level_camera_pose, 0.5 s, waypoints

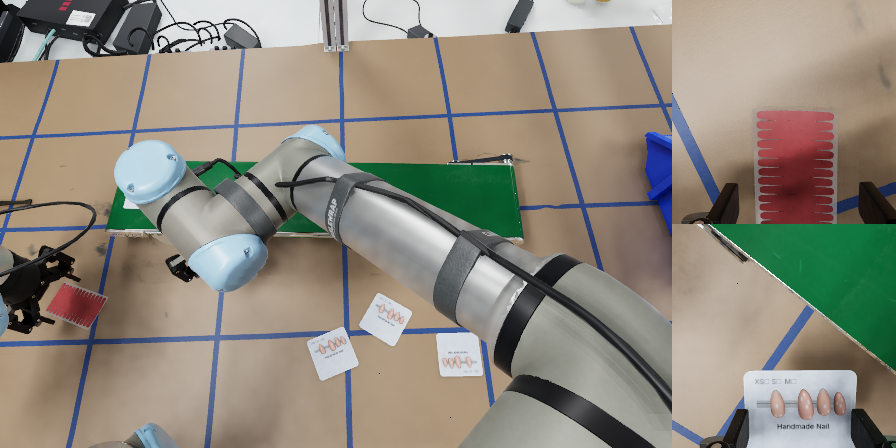R -235 722 251, 0 100 0, 81 0 58, 72. L -551 768 199, 0 100 0, 34 0 94, 79. Camera 811, -5 91 40, 100 5 0
R441680313500600500581500558072 L362692300500600500534500594079

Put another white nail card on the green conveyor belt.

R428661336500600500600500500062
